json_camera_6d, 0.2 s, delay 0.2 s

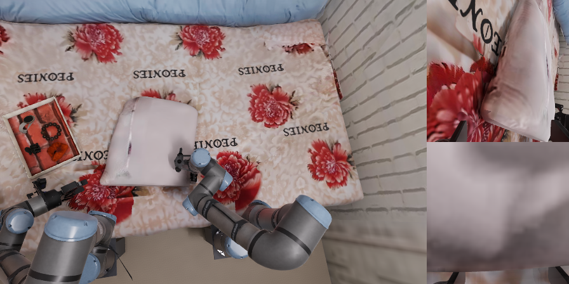R -101 142 1317, -17 27 95, 10 -95 29, 88. L -567 190 1158, 66 -32 68, 52 -46 -72, 88. Camera 1325, 17 -26 -95
{"right": {"position": [-0.101, 0.142, 1.317], "rotation": [-0.981, -0.142, -0.132, 0.099, -0.953, 0.285], "gripper": 0.088}, "left": {"position": [-0.567, 0.190, 1.158], "rotation": [-0.545, -0.828, 0.134, 0.521, -0.460, -0.719], "gripper": 0.088}}

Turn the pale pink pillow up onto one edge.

{"right": {"position": [-0.113, 0.145, 1.313], "rotation": [-0.978, -0.165, -0.126, 0.123, -0.949, 0.289], "gripper": 0.088}, "left": {"position": [-0.567, 0.190, 1.158], "rotation": [-0.546, -0.827, 0.133, 0.520, -0.460, -0.720], "gripper": 0.088}}
